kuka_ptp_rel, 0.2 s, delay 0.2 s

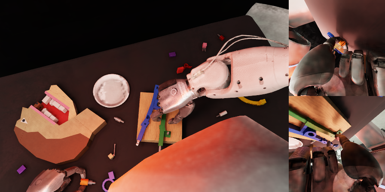R joints 98 -39 -41 94 -107 -21 21, 347 -73 83, -16 22 -96, -54 -83 -10, 25, tips -52 -76 196, -48 -108 197, -28 -77 96, -8 -81 89, 9 -88 81. L joints 52 -77 -10 90 -85 -21 35, 269 241 11, -20 -66 -72, 97 -21 -8, 17, tips -50 80 192, -49 106 193, -29 79 95, -10 81 92, 9 87 82. Camera 186 62 801, 34 -14 -93, -37 -93 0

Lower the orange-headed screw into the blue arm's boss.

R: GRIP(27.7)
L: PTP_REL {A1 0.43, A2 -0.97, A3 0.22, A4 1.21, A5 -0.15, A6 0.64, A7 -0.30}
L: GRIP(0.0)
